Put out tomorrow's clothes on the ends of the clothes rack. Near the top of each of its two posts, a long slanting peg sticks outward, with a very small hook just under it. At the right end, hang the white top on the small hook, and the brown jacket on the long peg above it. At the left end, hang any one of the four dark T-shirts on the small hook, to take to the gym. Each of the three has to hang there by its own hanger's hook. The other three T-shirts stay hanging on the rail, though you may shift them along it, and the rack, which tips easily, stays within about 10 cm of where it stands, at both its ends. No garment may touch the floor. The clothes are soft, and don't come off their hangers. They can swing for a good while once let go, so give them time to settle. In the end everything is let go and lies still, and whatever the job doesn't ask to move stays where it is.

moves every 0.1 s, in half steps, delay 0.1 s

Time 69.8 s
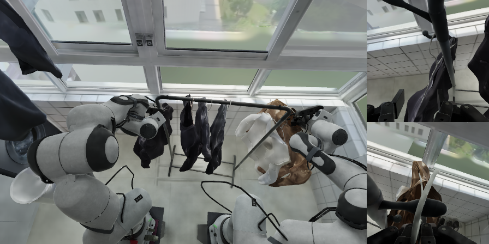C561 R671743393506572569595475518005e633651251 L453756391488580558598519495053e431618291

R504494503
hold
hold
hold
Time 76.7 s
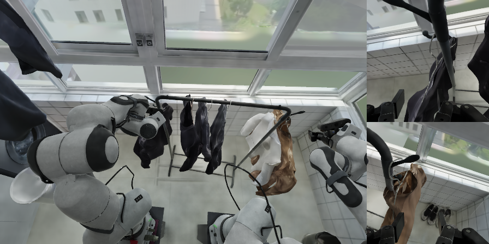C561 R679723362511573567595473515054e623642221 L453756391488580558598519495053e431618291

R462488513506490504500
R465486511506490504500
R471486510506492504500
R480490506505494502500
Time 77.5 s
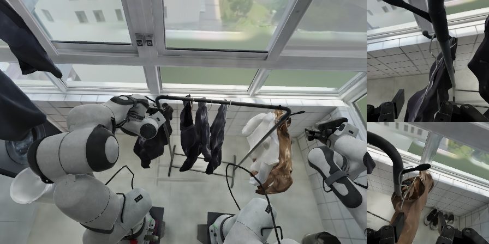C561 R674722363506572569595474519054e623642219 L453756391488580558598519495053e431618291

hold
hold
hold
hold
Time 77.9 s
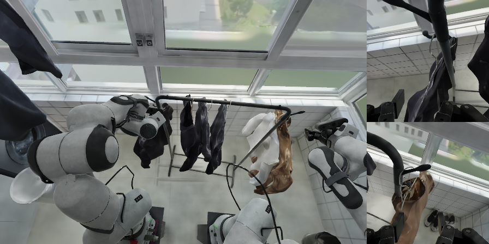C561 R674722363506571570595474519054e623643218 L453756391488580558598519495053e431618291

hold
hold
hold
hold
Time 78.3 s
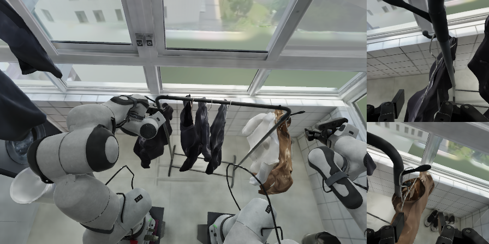C561 R673721363506571570595474519054e623643218 L453756391488580558598519495053e431618291

hold
hold
hold
hold
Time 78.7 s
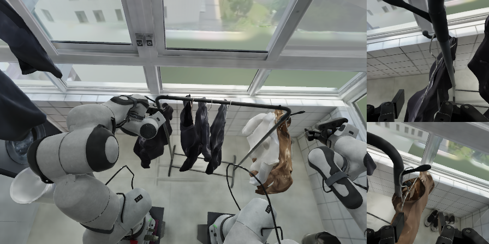C561 R673721363506571570595474519054e623643218 L453756391488580558598519495053e431618291

hold
hold
hold
hold
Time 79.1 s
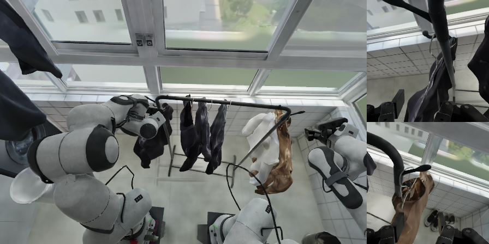C561 R673721363506571570595474519054e623643218 L453756391488580558598519495053e431618291

hold
hold
hold
hold
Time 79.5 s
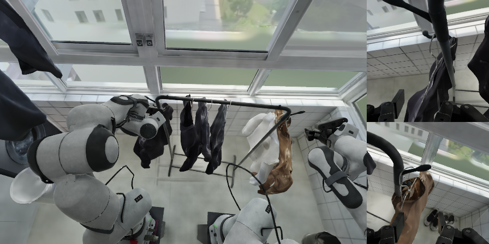C561 R674721363506572570595474519054e623643219 L453756391488580558598519495053e431618291

hold
hold
hold
hold
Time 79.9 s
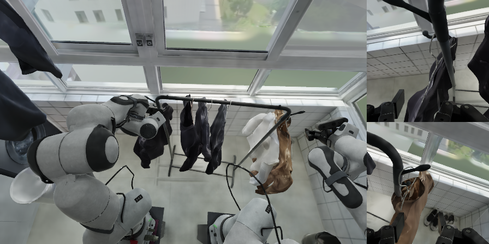C561 R674721363506572569595474519054e623643219 L453756391488580558598519495053e431618291

hold
hold
hold
hold
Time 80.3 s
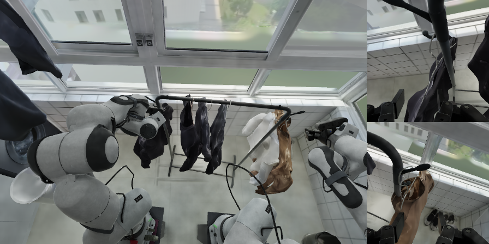C561 R674722363506572569595474518054e623643219 L453756391488580558598519495053e431618291

hold
hold
hold
hold
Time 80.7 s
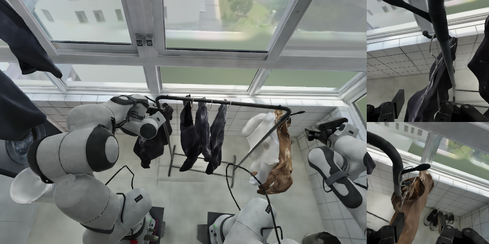C561 R674722363506572569595474518054e623643219 L453756391488580558598519495053e431618291

hold
hold
hold
hold
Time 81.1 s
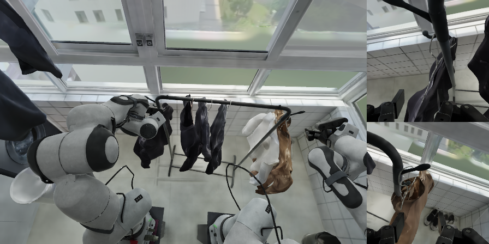C561 R674722363506572569595474518054e623643219 L453756391487580558598519495053e431618291

hold
hold
hold
hold
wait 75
done
